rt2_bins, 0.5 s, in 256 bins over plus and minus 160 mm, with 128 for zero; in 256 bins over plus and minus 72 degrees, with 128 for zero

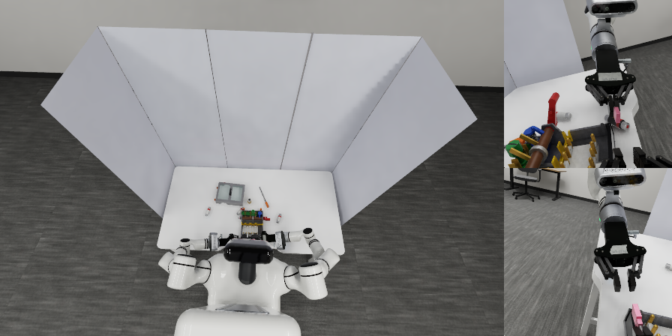R 233 -38 90, -1 88 -48, 96 14 24, 3. L 220 61 85, 22 -92 -34, -96 -14 -23, 18. Camera -82 -11 1504, 50 2 -87, 6 -100 1

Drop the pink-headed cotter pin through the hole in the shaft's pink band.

0 128 128 128 128 128 128 255 128 111 139 129 126 129 183
